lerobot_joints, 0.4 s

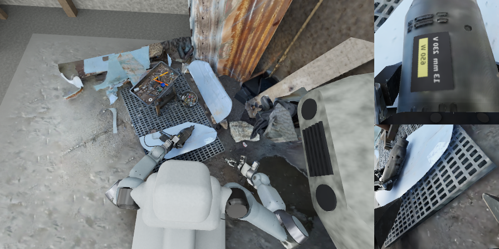R joints -107 34 29 92 77 -15 -33, 275 -310 133, 56 61 -57, 7 -72 -70, 101. L joints 67 -63 5 -86 -13 18 9, 424 44 52, 56 -49 -66, -66 -75 -1, 87. Camera 22 -4 1501, 34 0 -94, 5 -100 2
{"right_j1.pos": -106.7, "right_j2.pos": 34.3, "right_j3.pos": 28.8, "right_j4.pos": 91.6, "right_j5.pos": 77.0, "right_j6.pos": -14.6, "right_j7.pos": -32.9, "right_grip.pos": 99, "left_j1.pos": 66.7, "left_j2.pos": -63.1, "left_j3.pos": 4.7, "left_j4.pos": -86.2, "left_j5.pos": -13.1, "left_j6.pos": 18.2, "left_j7.pos": 9.4, "left_grip.pos": 86}

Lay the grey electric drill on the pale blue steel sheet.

{"right_j1.pos": -106.7, "right_j2.pos": 34.3, "right_j3.pos": 28.8, "right_j4.pos": 91.6, "right_j5.pos": 77.0, "right_j6.pos": -14.6, "right_j7.pos": -32.9, "right_grip.pos": 100, "left_j1.pos": 66.4, "left_j2.pos": -63.4, "left_j3.pos": 5.3, "left_j4.pos": -86.5, "left_j5.pos": -12.7, "left_j6.pos": 18.3, "left_j7.pos": 9.4, "left_grip.pos": 100}
